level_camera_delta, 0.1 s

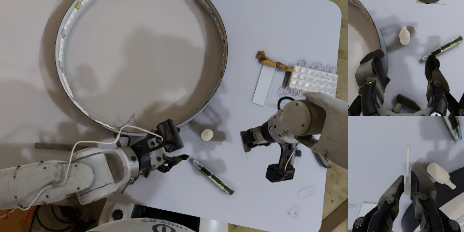R 207 815 72, -33 93 -16, -93 -35 -13, 9. L 13 741 61, 75 58 31, 39 -1 -92, 59. Camera 897, 0 98 18, 100 0 0

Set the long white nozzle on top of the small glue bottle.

R496494504490514511491 L500500500500500500501
